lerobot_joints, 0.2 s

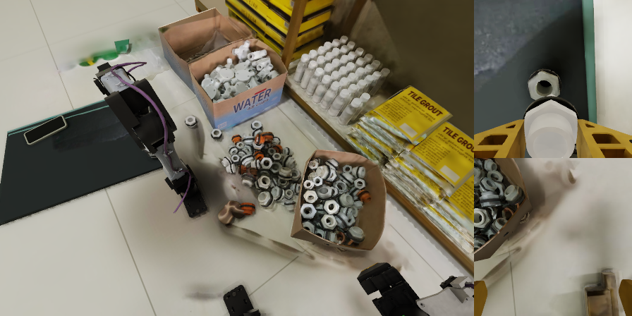R joints -12 77 98 -84 -6 -12, 271 -273 316, 47 0 -88, 1 -100 1, 93. L joints 101 91 68 -57 3 25, -54 540 117, 1 19 -98, 97 -23 -3, 30. Camera 33 -87 784, 22 41 -89, 89 -46 1
{"right_j1.pos": -12.5, "right_j2.pos": 76.5, "right_j3.pos": 98.1, "right_j4.pos": -84.0, "right_j5.pos": -5.6, "right_j6.pos": -12.0, "right_grip.pos": 100, "left_j1.pos": 101.3, "left_j2.pos": 90.6, "left_j3.pos": 68.5, "left_j4.pos": -57.3, "left_j5.pos": 2.8, "left_j6.pos": 24.6, "left_grip.pos": 32}

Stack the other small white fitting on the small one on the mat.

{"right_j1.pos": -12.5, "right_j2.pos": 76.5, "right_j3.pos": 98.1, "right_j4.pos": -84.0, "right_j5.pos": -5.6, "right_j6.pos": -12.0, "right_grip.pos": 100, "left_j1.pos": 102.5, "left_j2.pos": 91.7, "left_j3.pos": 68.7, "left_j4.pos": -56.9, "left_j5.pos": 5.3, "left_j6.pos": 27.3, "left_grip.pos": 26}
